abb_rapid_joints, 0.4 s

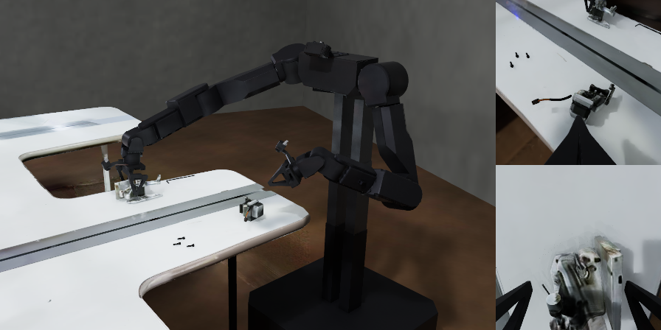R joints -65 32 73 -35 -78 -10 67, 716 -390 50, 12 -1 -99, -14 -99 -1, 98. L joints 2 -18 -15 120 32 -24 -61, 460 61 139, 53 -66 -53, -78 -62 0, 0. Torso joints 63. Base. Camera 1549 1236 783, -61 -72 -34, -76 64 0
T_ROB_R: MoveAbsJ [-64.8,31.6,73.0,-34.7,-78.4,-9.6,67.1], vmax, fine, tool0;
T_ROB_R: g_MoveTo 98.4;
T_ROB_L: MoveAbsJ [2.1,-17.6,-15.4,119.7,31.9,-24.4,-60.5], vmax, fine, tool0;
T_ROB_L: g_MoveTo 0.0;
Set_torso [62.5];
Set_base [0.0,0.0,0.0];

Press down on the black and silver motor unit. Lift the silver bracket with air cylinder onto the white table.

T_ROB_R: MoveAbsJ [-64.8,32.6,73.0,-38.5,-78.4,-12.8,70.1], vmax, fine, tool0;
T_ROB_R: g_MoveTo 100.0;
